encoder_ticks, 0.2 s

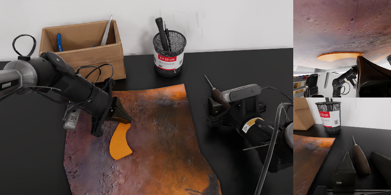R joints 17 128 -44 0 -59 4, 460 -173 9, 89 24 -39, 26 -97 0, 57. L joints -13 129 -85 -49 55 -57, 403 80 24, -3 -63 -78, 98 -17 10, 0. Camera 40 30 575, 61 -1 -79, -4 -100 -2
2245,3506,1545,2051,1378,2091,57,1895,3514,1081,1493,2674,1398,0

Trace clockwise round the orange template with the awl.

2247,3492,1548,2046,1394,2093,16,1901,3525,1106,1488,2659,1427,0
